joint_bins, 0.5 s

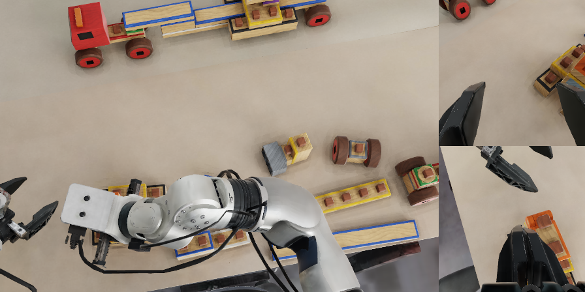R joints -94 -5 42 9 101 70 -36, 225 187 172, 19 67 -72, 96 -27 0, 0. L joints -48 107 -77 9 -86 -16 -48, 287 282 120, 65 -56 -51, -65 -76 0, 62. Camera 70 17 929, 31 -3 -95, -10 -100 0

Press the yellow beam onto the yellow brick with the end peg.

117 95 123 126 100 137 170 177 128 128 128 128 128 128 128 195
